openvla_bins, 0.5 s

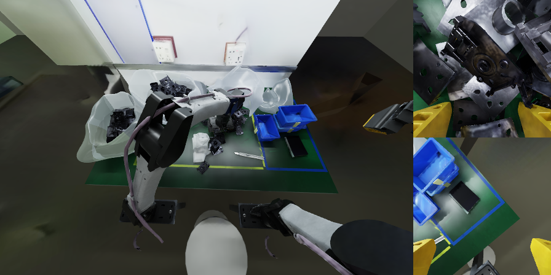R 440 4 261, 30 11 95, 75 59 -31, 94. L 66 -52 616, -2 26 97, 99 -15 6, 66. Camera 536, -1 -48 -88

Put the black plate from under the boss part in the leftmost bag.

128 128 128 128 128 128 255 128 128 128 129 128 128 180
